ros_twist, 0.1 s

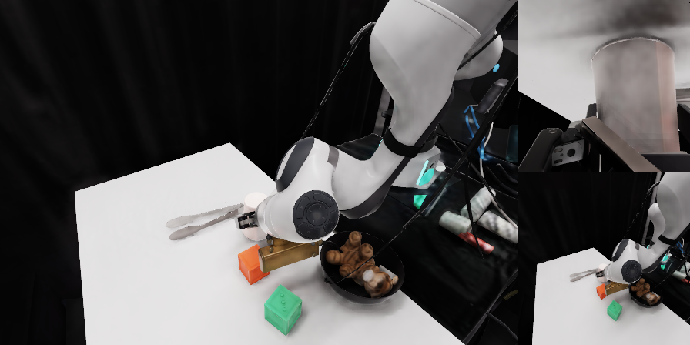R 442 -81 61, -12 -74 -66, 98 -17 1, 72. Camera 690 363 556, -41 -71 -57, -86 51 -3

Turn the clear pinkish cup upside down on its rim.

twist: {linear: {x: 0.000, y: 0.000, z: 0.000}, angular: {x: 0.00, y: 0.00, z: 0.00}}
gripper: {position: 0.037}
